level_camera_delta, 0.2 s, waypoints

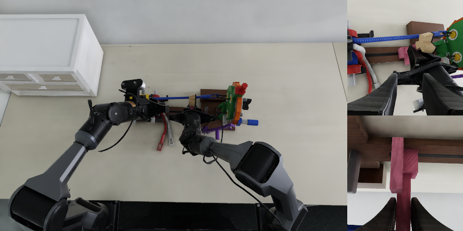R 33 914 396, 3 61 79, -100 0 4, 14. L -81 769 341, 51 75 43, 86 -47 -19, 25. Camera 989, -4 93 37, 100 4 0

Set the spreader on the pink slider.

R500505500500501501486 L500500500500500500501
